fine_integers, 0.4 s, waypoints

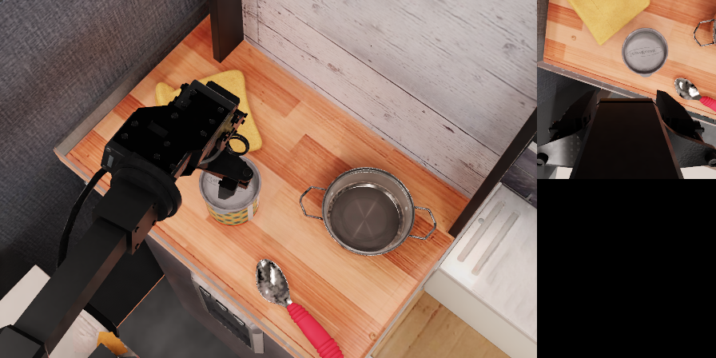R 235 75 165, 1 14 -99, 28 -95 -13, 56. Camera 88 -131 777, 28 23 -93, 63 -78 0
23543,7465,16464,-29769,-4228,-446,5600

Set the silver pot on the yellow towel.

24758,4294,15361,-30299,-1580,-324,4948
